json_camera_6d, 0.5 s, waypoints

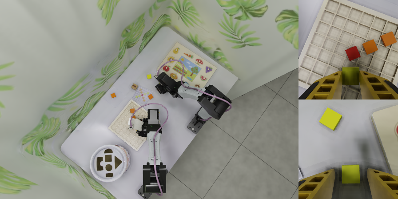R 77 -96 1377, -30 -21 93, 78 -62 11, 47. L -58 156 1285, -48 4 88, 25 -95 19, 25. Camera 1352, 0 -18 -98
{"right": {"position": [0.077, -0.096, 1.377], "rotation": [-0.550, -0.757, -0.352, 0.778, -0.618, 0.115], "gripper": 0.047}, "left": {"position": [-0.058, 0.156, 1.285], "rotation": [-0.842, -0.310, -0.442, 0.252, -0.950, 0.186], "gripper": 0.025}}

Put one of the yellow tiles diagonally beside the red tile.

{"right": {"position": [0.077, -0.096, 1.377], "rotation": [-0.550, -0.757, -0.353, 0.778, -0.618, 0.114], "gripper": 0.047}, "left": {"position": [-0.135, 0.143, 1.310], "rotation": [-0.857, 0.037, -0.514, -0.132, -0.980, 0.148], "gripper": 0.021}}
